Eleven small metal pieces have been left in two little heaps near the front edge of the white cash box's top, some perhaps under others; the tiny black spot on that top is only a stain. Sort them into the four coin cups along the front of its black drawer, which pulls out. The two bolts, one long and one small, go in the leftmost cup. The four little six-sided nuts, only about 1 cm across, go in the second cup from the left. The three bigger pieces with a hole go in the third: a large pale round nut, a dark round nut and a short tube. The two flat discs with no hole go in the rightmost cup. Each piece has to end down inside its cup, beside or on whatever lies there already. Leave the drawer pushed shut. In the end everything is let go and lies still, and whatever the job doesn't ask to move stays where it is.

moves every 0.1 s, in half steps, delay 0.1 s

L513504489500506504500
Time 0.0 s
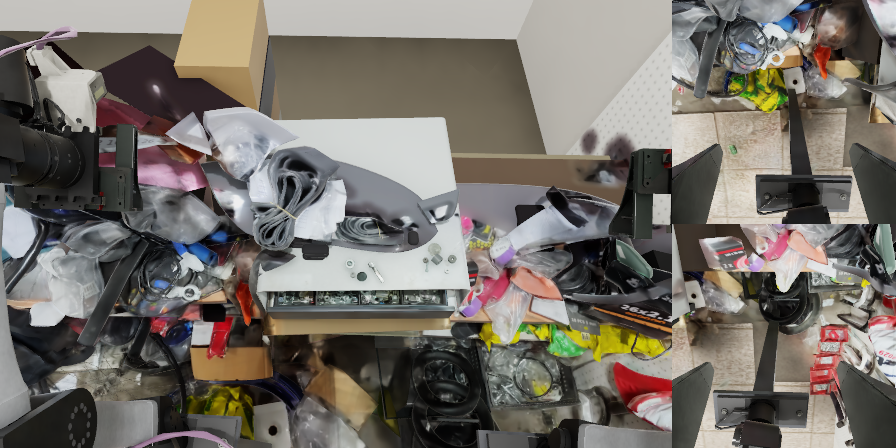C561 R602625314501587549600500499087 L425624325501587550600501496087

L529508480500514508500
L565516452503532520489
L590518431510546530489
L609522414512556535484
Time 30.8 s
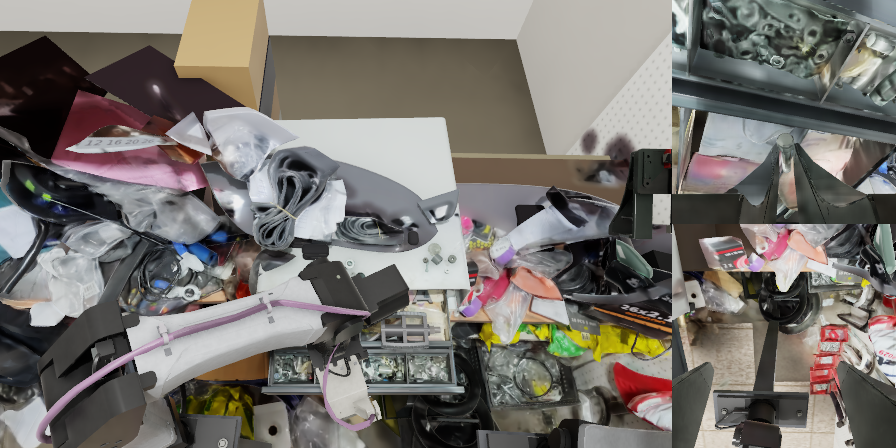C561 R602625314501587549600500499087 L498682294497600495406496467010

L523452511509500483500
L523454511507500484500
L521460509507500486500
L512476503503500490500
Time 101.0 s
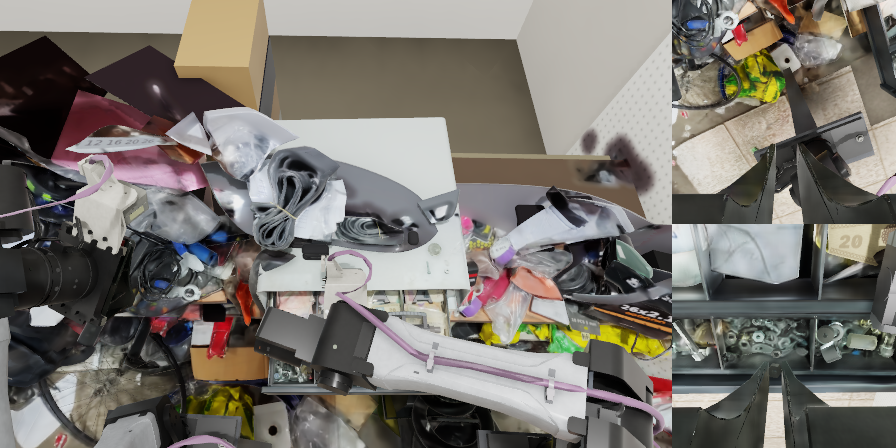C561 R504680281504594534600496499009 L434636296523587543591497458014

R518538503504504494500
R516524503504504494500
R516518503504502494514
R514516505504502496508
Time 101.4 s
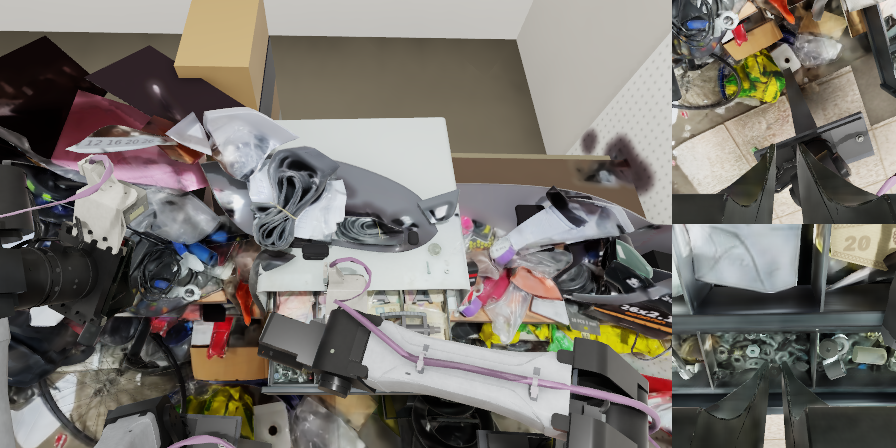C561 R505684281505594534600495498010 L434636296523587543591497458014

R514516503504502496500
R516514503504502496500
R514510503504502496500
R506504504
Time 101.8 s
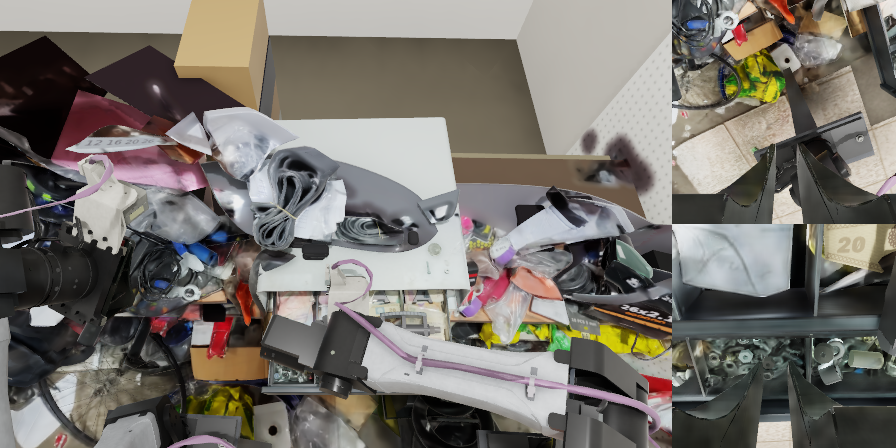C561 R506686281507594534600493498017 L434636296523587543591497458014

hold
R494482502
R490466501502500504500
R482420501498498506500
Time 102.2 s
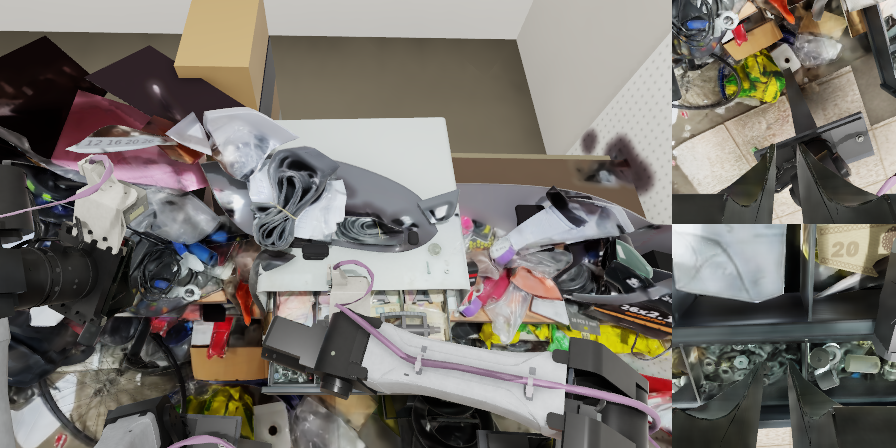C561 R507686281508593535600492497017 L434636296523587543591497458014

R474378501498498508500
R491356521493496510500
R516358537484494507500
R554396565476492505500
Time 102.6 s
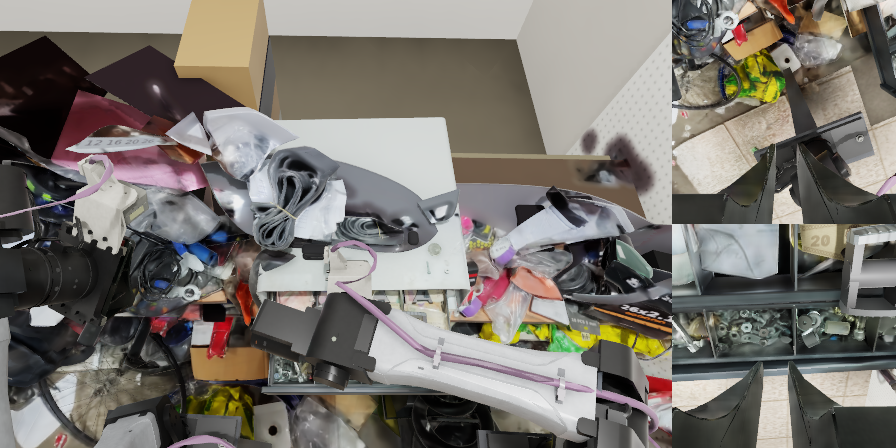C561 R508669282510594533599490497017 L434636296523587543591497458014

R569426592472488510500
R589450597468484506500
R593448595468478508500
R583454588472476510500
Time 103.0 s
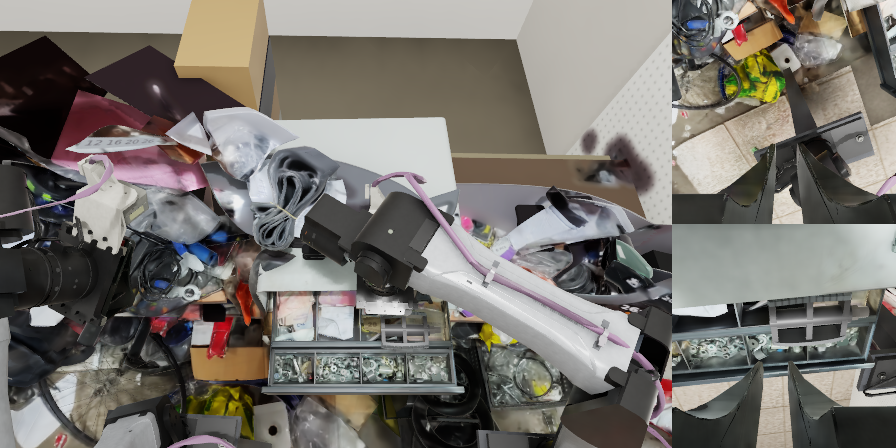C561 R522658299512597520599489495017 L434636296523587543591497458014

R575466584472474510500
R556492565476474507500
R539508550480476509500
R515516525486480509500
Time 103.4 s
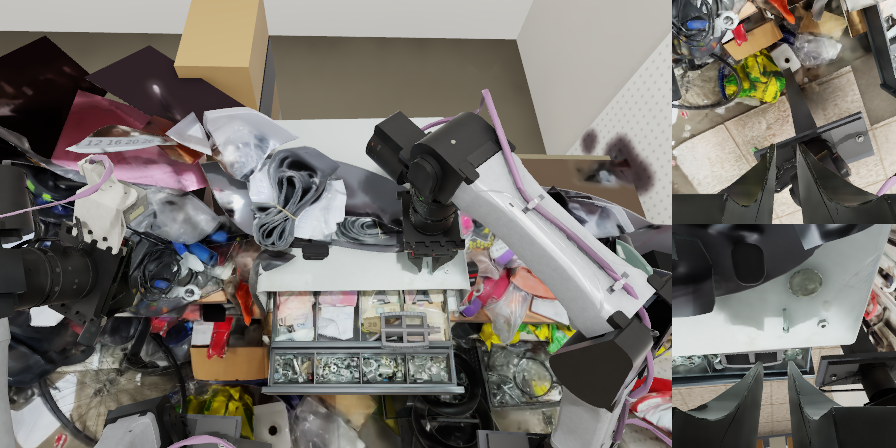C561 R537655313511599508599489500017 L434636296523587543591497458014

R501518510493484510500
R494510500497490510500
R498504492494492506500
R498492494496496506500
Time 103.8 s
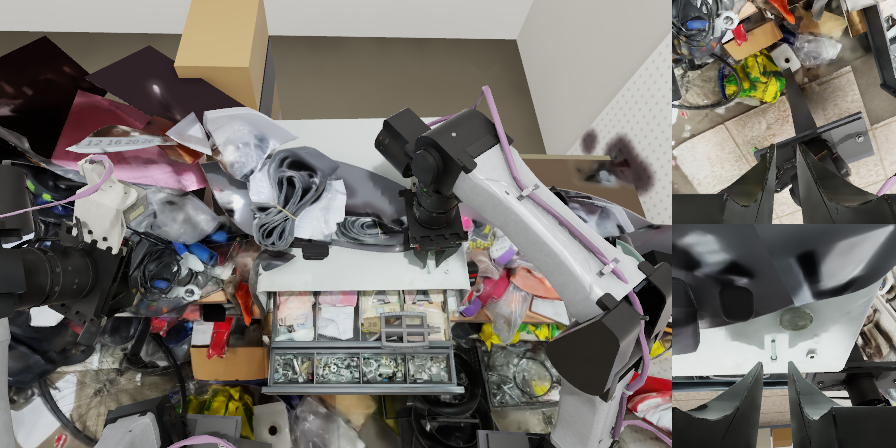C561 R539659316510599505599490506017 L434636296523587543591497458014

R498490496498496508500
R496490496498496508500
R496490496496496508500
R498490496498498506500
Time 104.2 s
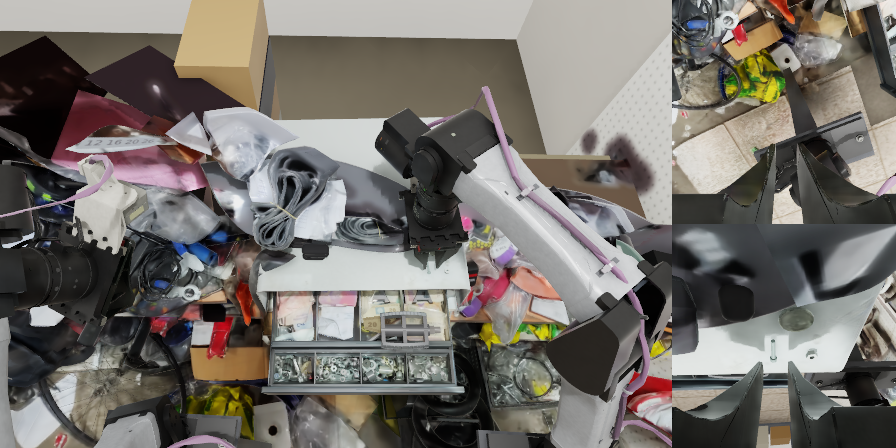C561 R539659316509599504599490507017 L434636296523587543591497458014

R498490498
R498490498
R500490500
R500490500
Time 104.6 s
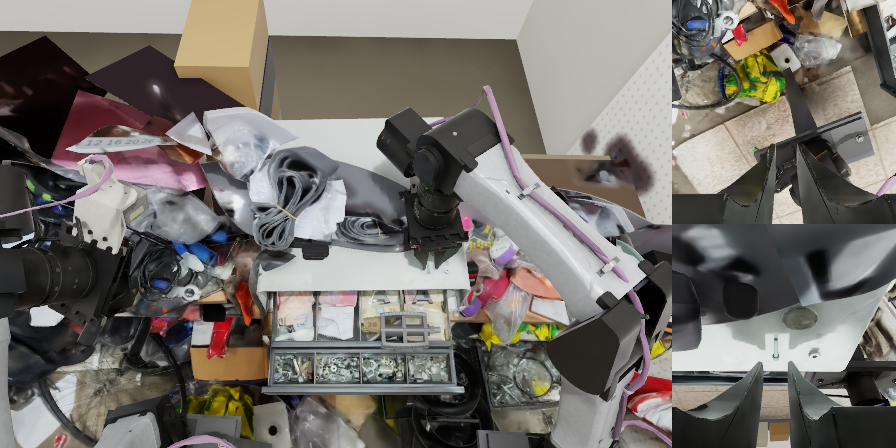C561 R538659315507600503599492508017 L434636296523587543591497458014

R500490500
R500492502
R500492502
R500494502
hold
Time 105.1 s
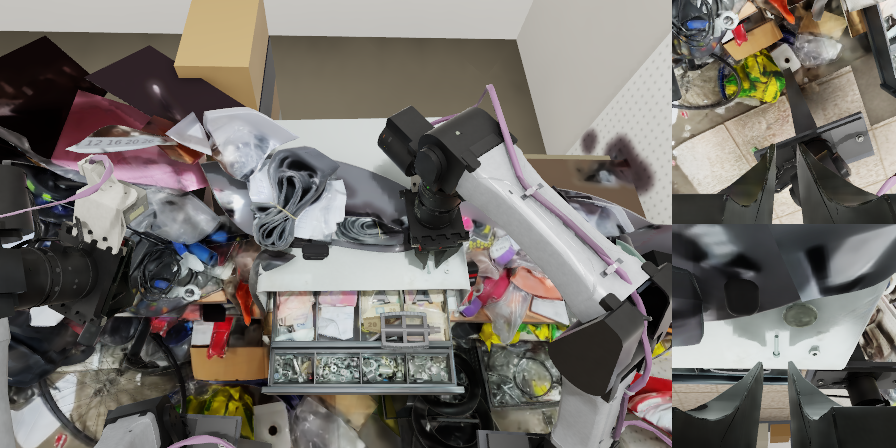C561 R538658315507600504599493508017 L434636296523587543591497458014

hold
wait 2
R504508496498504498500
R508516492498508498500
R510524491498508498500
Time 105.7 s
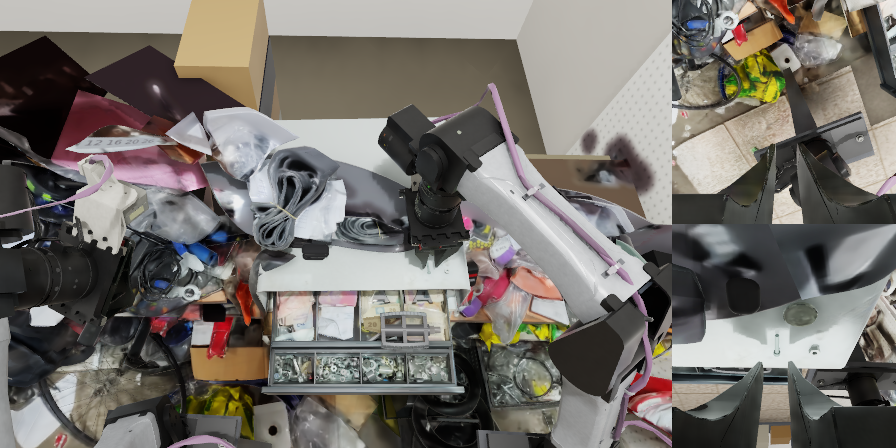C561 R538658315506600504599493508017 L434636296523587543591497458014

R508532492496506498500
R504536496496504496500
R504538496496504496500
R502530498
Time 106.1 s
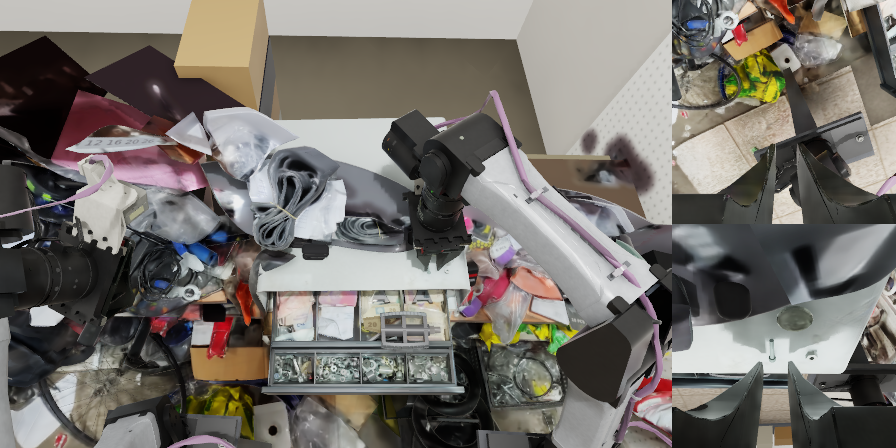C561 R539660315506600505600494506017 L434636296523587543591497458014

R502522498
R502518498498504498494
R502518498498502498494
R502518498498502498492
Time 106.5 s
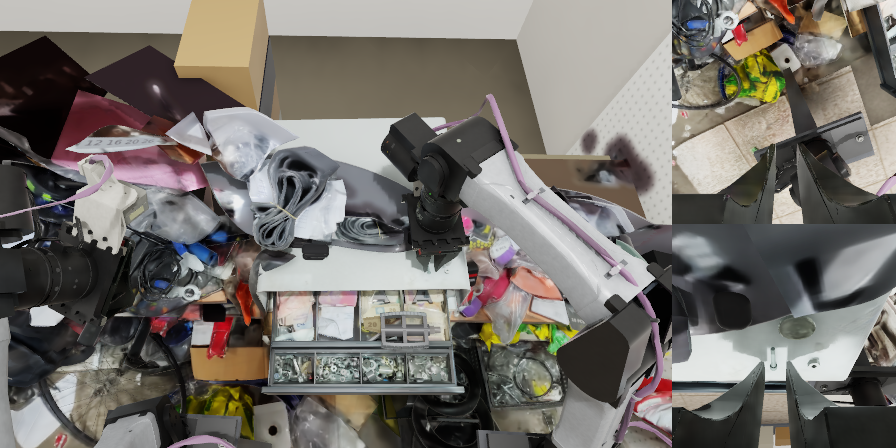C561 R539661315506600505600494506013 L434636296523587543591497458014

R502516496496502498494
R504516494496502498495
R504514494
R504514496
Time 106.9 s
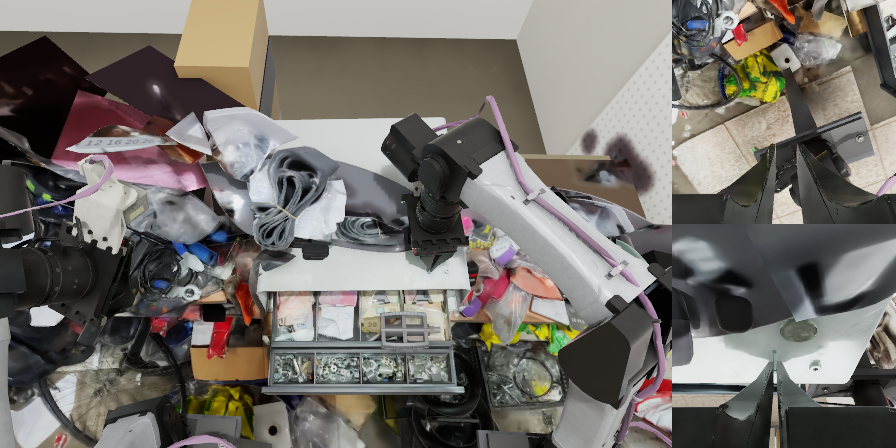C561 R539661316505600505600494506002 L434636296523587543591497458014

R504514496496502496500
R504514496496500496500
R498506500498500498500
R494498506500500498500
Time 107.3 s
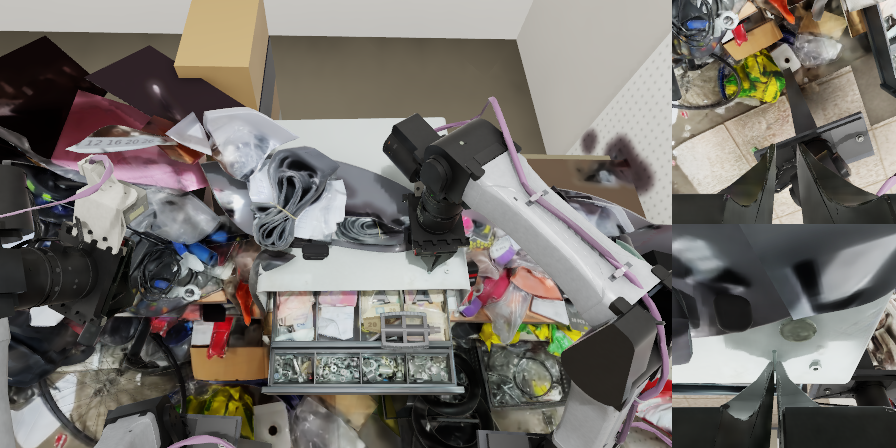C561 R539661316505600506600495505001 L434636296523587543591497458014

R494486504
R492476506
R492472506500500500500
R492470506502500500500
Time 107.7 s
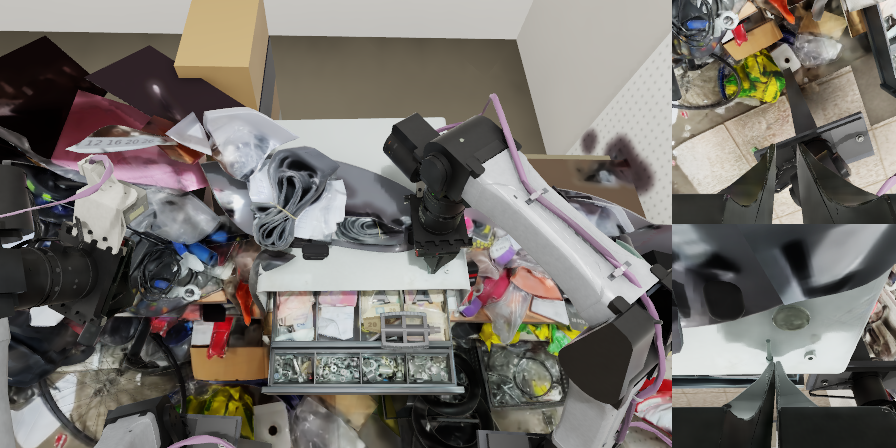C561 R540660314507600503600493505000 L434636296523587543591497458014

R490478509
R489486511
R489492513
R489494511
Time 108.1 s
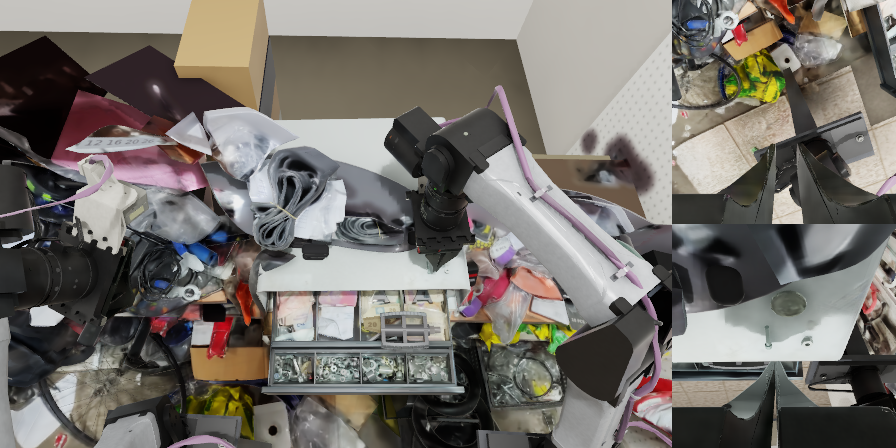C561 R540657314507600503600493504000 L434636296523587543591497458014

R489492511
R489492511
R490494509
R494498506
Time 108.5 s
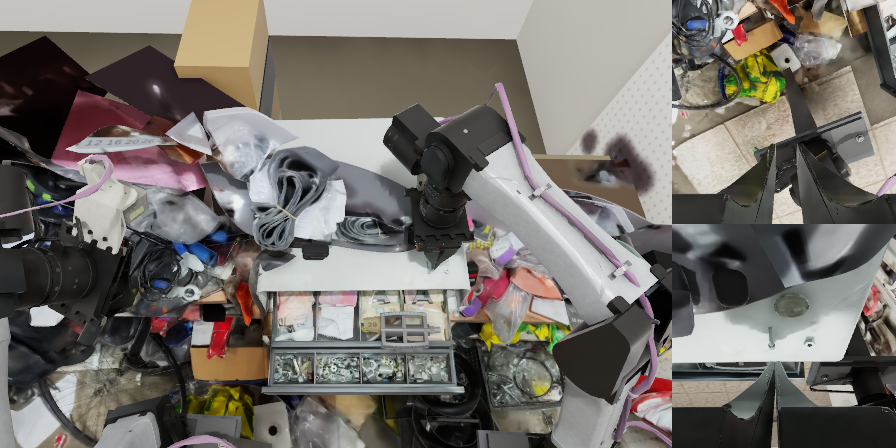C561 R539657315506600504600494504000 L434636296523587543591497458014

hold
hold
hold
hold
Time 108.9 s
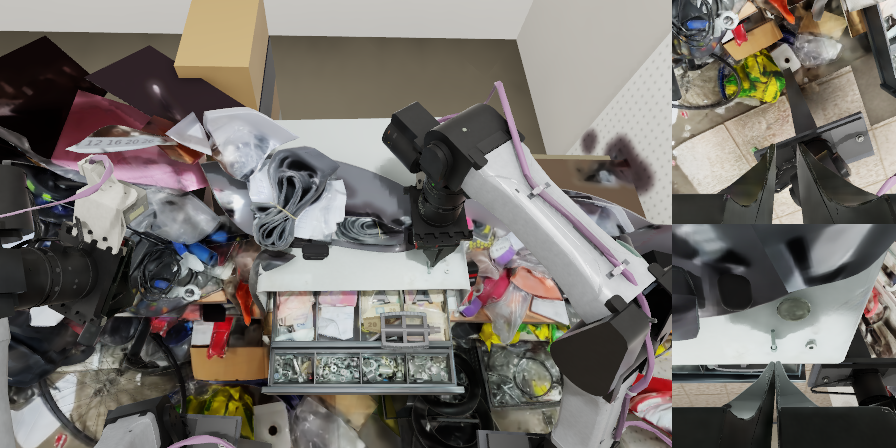C561 R539657316506600504600493504000 L434636296523587543591497458014

hold
hold
R500500500500500500516
R500500500500500500516
R500500500500500500511
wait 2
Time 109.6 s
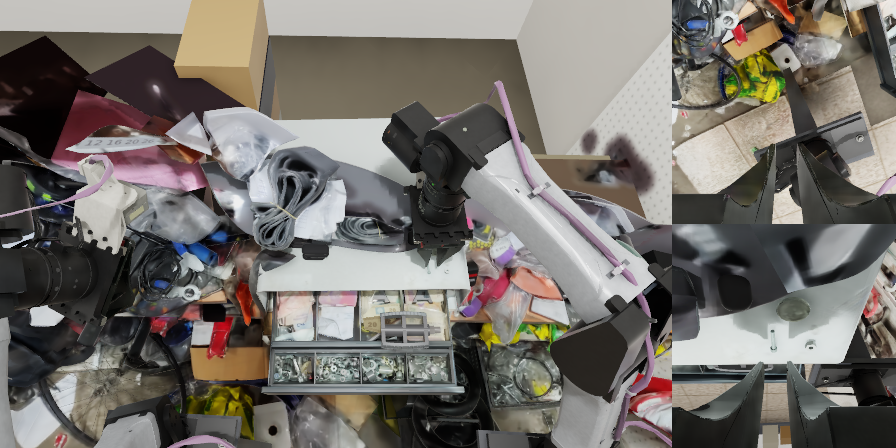C561 R539657316506600505600493504015 L434636296523587543591497458014

hold
R502508494
R501516488496500498500
R505524486
R503528490
R502528492
R504524492
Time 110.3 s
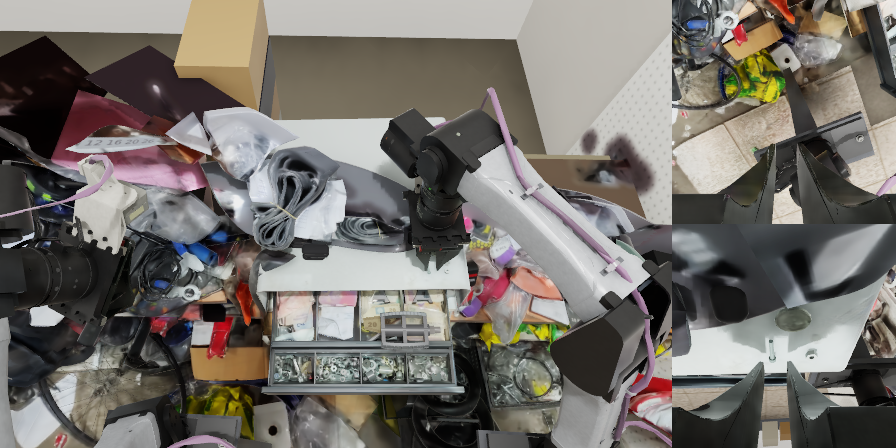C561 R539660315508600503600492504015 L434636296523587543591497458014

R504520492
R504518492
R504512492
R504512492
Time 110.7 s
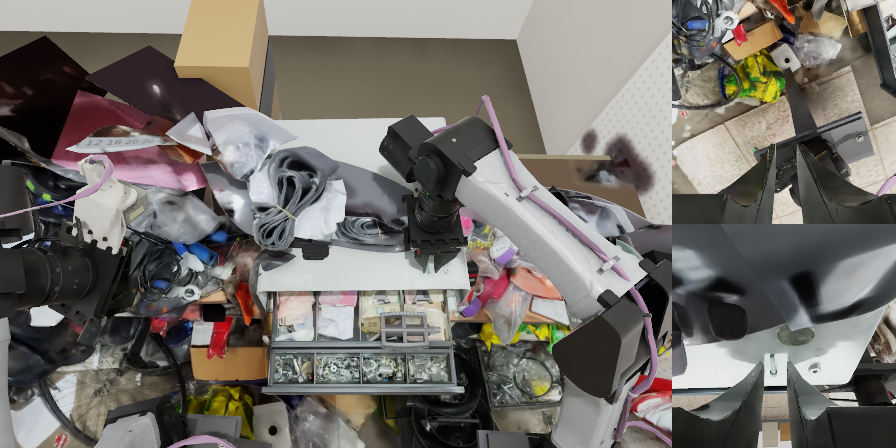C561 R539662315508600503600492503015 L434636296523587543591497458014

R504512492
R504512492
R504512492
R504512492
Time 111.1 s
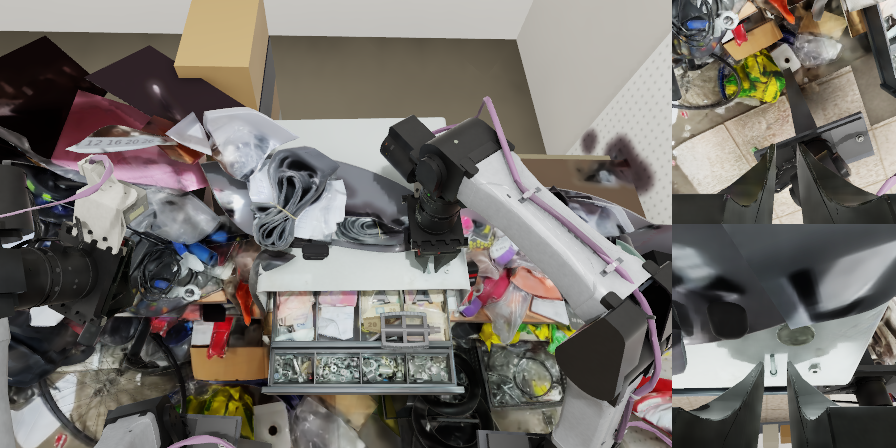C561 R539662315507600504600493503015 L434636296523587543591497458014

R504512492
R504512492
R504512492
R504512492
R504512492
R504512492
R504512492
R502508496498500498500
R500504500
R500504500498500500495
R500504500498500500495
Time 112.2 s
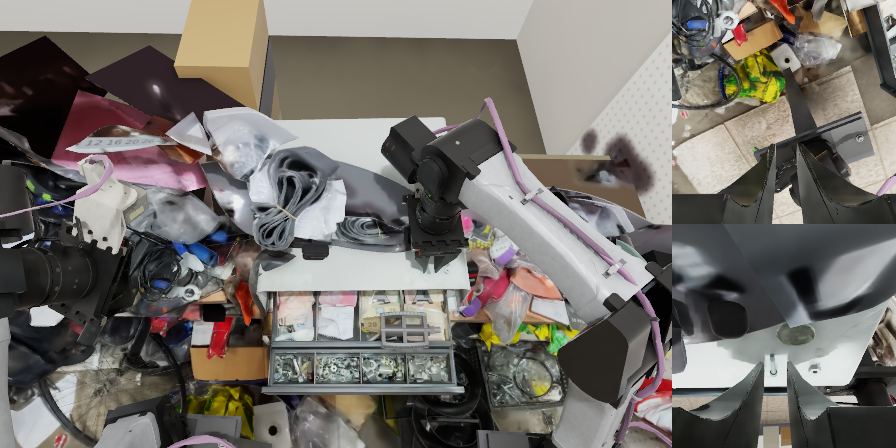C561 R539662315507600504600493503015 L434636296523587543591497458014

R500504500498500498492
R500504500498500500494
R500504500498500500495
hold
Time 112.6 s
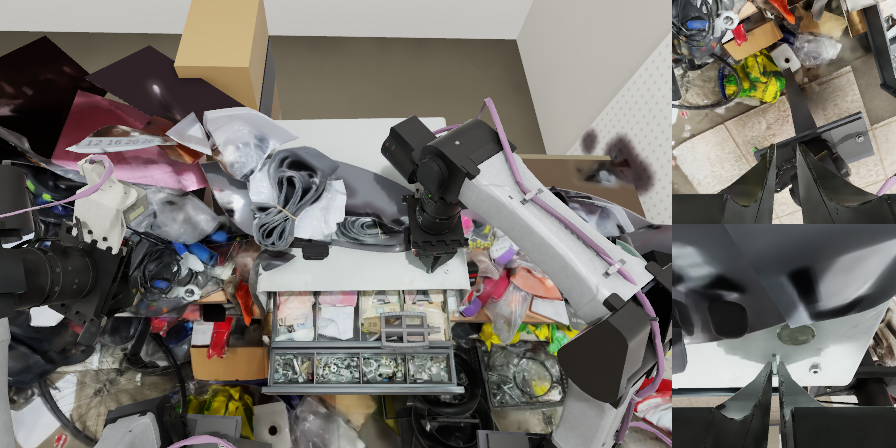C561 R539662315506600504600493503004 L434636296523587543591497458014

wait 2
R496496504500500500504
R491488511504500502500
R490478509
R492466506
R496460502502500502500
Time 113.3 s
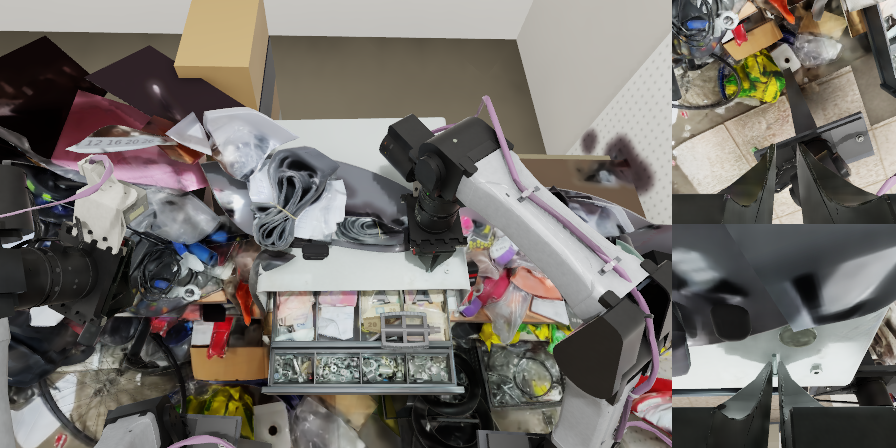C561 R539662316507600504600493503004 L434636296523587543591497458014

R498458498
R496470500
R496478502
R496482502
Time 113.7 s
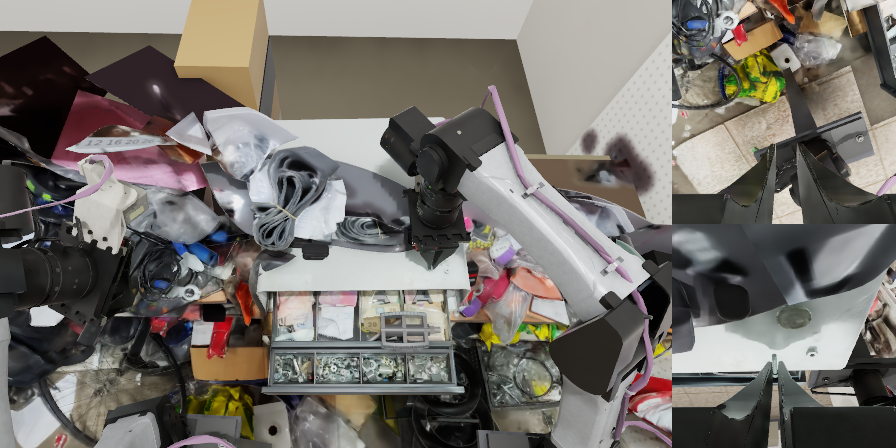C561 R539659315507600503600492503004 L434636296523587543591497458014

R494482502
R494482502
R496482502
R496486502
R498490500
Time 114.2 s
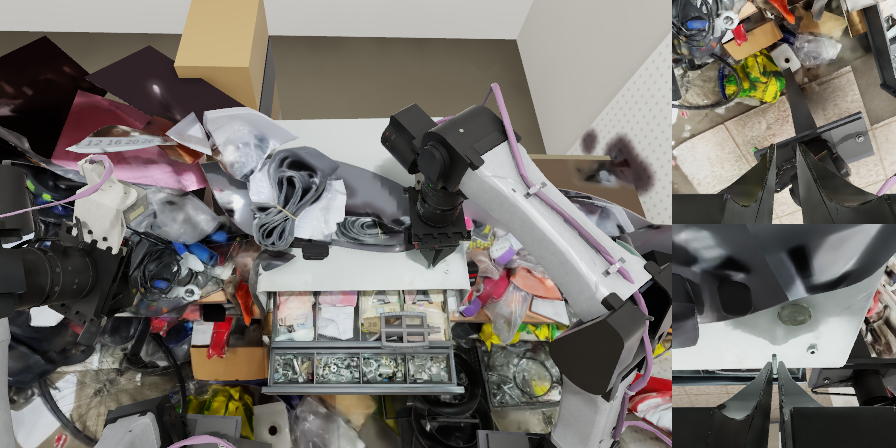C561 R539658316507600504600493503004 L434636296523587543591497458014

R498492498
R498494498
R498494498
R498494498
R500496500
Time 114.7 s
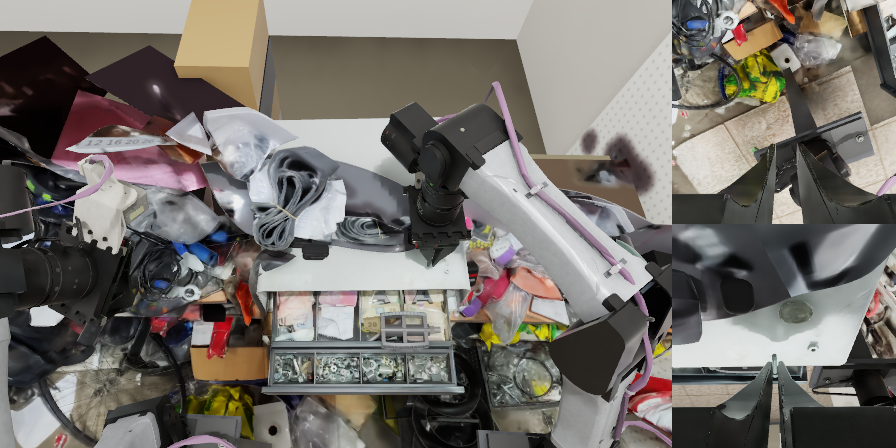C561 R538657316506600504600493503004 L434636296523587543591497458014

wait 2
R493496484500492500500
R484496471502486500500
R472498429504466502500
R468500394506448502500
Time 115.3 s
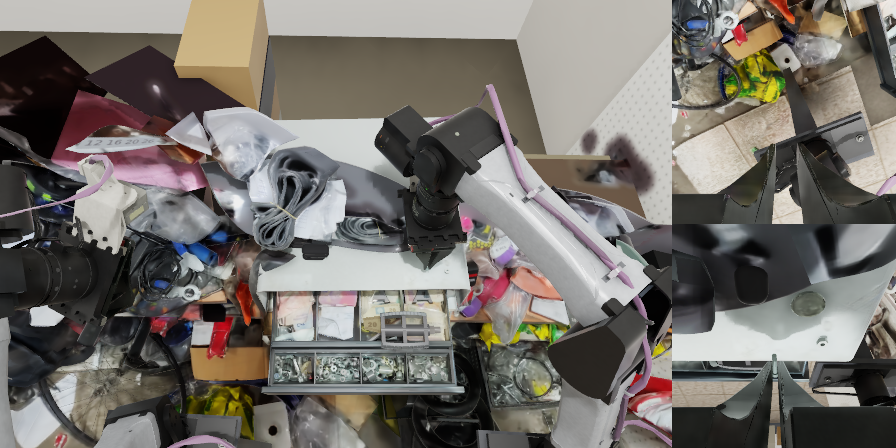C561 R536657313506600505600494507004 L434636296523587543591497458014

R489508366508432502500
R512516355508422502500
R495524370510418499500
R458530392510416499500
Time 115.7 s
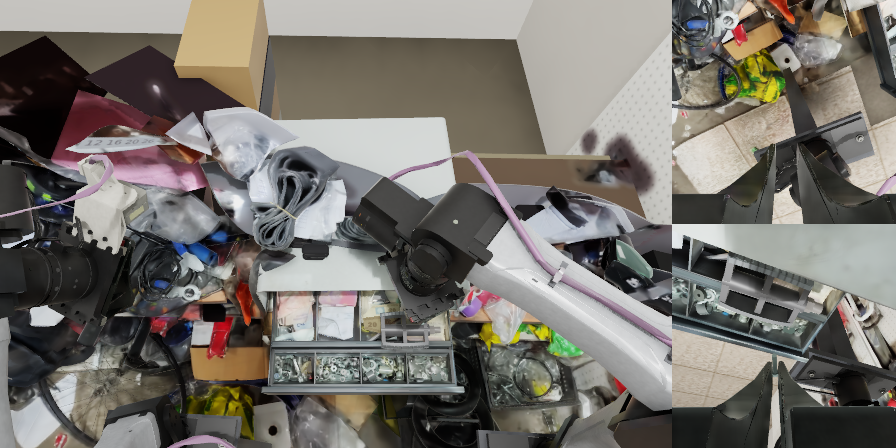C561 R532657290499599511591497542004 L434636296523587543591497458014

R408536437508430498500
R386540470506444492500
R364538499508456494500
R350534508510458497500
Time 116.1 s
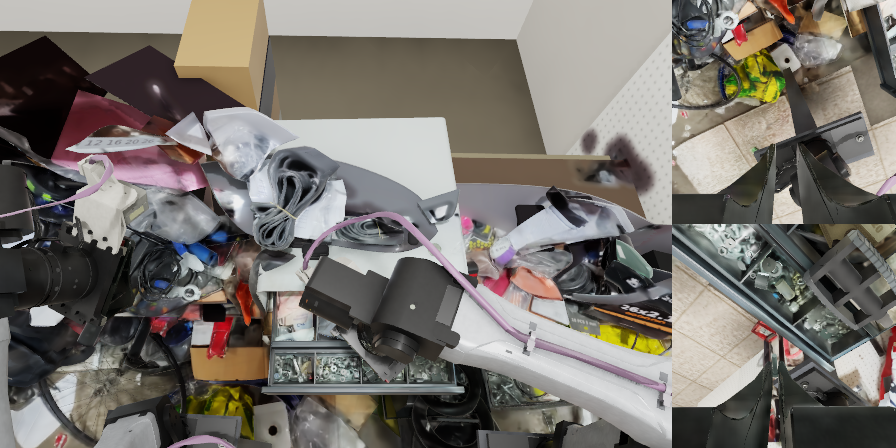C561 R517660278492599513569496572004 L434636296523587543591497458014

R350536510510458499500
R356544510510456499500
R406580511506468496500
R449610513504480494500
